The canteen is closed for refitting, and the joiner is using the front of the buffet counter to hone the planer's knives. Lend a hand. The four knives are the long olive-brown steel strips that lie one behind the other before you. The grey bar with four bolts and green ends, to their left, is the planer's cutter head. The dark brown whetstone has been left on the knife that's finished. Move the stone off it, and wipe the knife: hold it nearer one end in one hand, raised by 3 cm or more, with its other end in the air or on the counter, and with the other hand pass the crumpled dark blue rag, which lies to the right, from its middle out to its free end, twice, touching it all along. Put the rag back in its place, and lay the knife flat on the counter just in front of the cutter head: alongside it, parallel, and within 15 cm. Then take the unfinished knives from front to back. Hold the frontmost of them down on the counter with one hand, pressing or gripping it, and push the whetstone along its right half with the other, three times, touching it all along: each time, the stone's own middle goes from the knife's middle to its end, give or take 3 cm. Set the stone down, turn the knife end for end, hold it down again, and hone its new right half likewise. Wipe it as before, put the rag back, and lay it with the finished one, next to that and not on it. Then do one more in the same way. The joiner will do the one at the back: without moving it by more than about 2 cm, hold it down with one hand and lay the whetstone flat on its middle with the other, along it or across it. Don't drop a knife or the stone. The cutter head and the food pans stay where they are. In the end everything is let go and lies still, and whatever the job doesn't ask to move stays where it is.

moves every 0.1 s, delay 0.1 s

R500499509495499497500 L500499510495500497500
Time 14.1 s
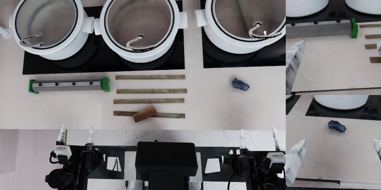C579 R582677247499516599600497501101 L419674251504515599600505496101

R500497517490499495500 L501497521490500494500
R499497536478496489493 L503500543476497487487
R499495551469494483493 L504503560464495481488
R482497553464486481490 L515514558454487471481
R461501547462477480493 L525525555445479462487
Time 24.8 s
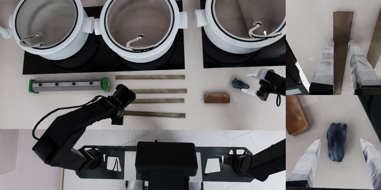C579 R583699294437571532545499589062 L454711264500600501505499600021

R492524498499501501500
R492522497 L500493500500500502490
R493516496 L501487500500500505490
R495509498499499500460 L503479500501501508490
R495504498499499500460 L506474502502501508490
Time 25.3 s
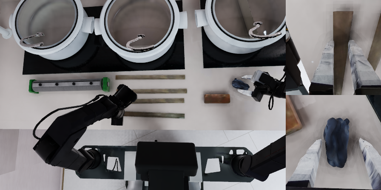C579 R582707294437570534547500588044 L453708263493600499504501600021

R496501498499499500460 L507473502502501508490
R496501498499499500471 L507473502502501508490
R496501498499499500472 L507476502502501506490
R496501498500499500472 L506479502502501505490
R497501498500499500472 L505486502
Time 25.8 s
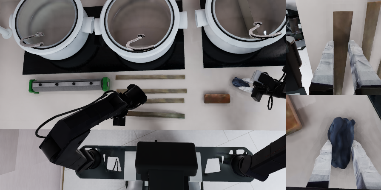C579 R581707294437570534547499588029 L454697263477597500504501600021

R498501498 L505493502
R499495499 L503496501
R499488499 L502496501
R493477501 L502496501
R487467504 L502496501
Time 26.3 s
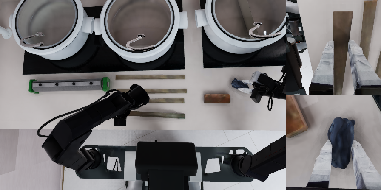C579 R580704292437571531547503588028 L455696264476597501505500600021

R484473504 L502497501
R486483503 L502497501
R492493502 L501498501
R498497501
R501498502
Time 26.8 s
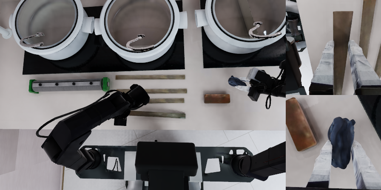C579 R574697293437571532546501589028 L455696264477597502505500600021

R501498502
R501498502
R501498502
R501499501
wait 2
R494499495500498501490
R487500490500496501490
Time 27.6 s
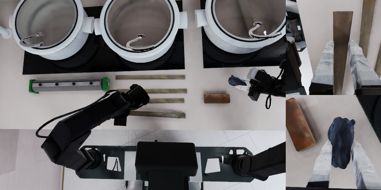C579 R574697293437571532546500589028 L455696264477597502505499600021

R469501476499491502490
R455501465499487502490
R447501456499485503490
R445502453500484504490
R444503452500484505490
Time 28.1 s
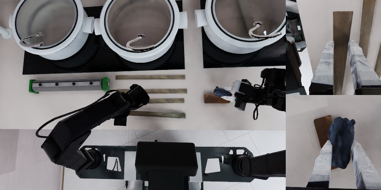C579 R554697278429568519528501596028 L455696264477597502505499600021

R444502452501484505490
R441502458502485507490
R438503463501487508490
R434504474501491509490
R432505483501493510490
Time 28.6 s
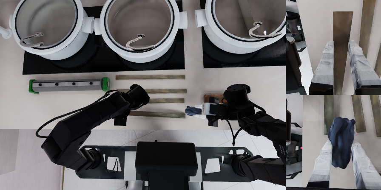C579 R524697263418557507509501600028 L455696264477597502505499600021

R427500490501495506490
R423495494500497501490
R424490498501497501490
R431491501502497502490
R452502500
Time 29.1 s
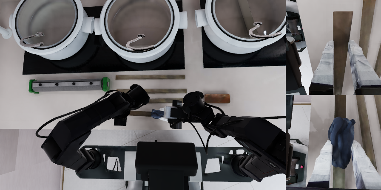C579 R489695262416554505506500600028 L455696264477597502505499600021

R468509499
R484512499
R492512499
R508513498
R520515497
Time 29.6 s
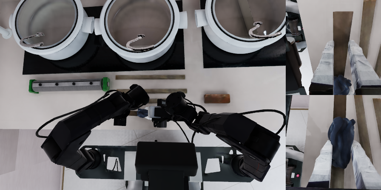C579 R481697263414551505505498600028 L455696264477597501505500600021

R540519495497500497490
R554522497497501496490
R563524497497502495490
R564524497497502496490
R564525496497502496490
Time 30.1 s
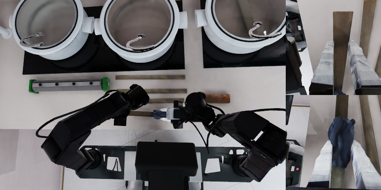C579 R502701261413549503502497600028 L455696264477597501505500600021

R563524496496503496490
R558522495495503490490
R552520495495504485490
R541517495494504485490
R532514496495503487490
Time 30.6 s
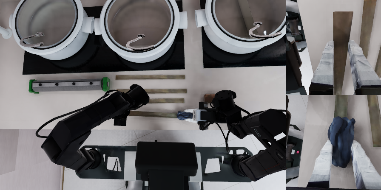C579 R524706260417556504502496600028 L455696264477597501505500600021

R512502498496502495490
R495490498496503503490
R465479500498501508490
R442472500501499510490
R426475500502497506490
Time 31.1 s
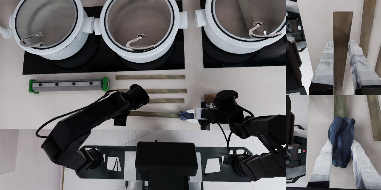C579 R521703260418557505507503600028 L455696264477597501505500600021

R420480500502497502490
R424486500502497502490
R432491499501497502490
R453502499
R468508499
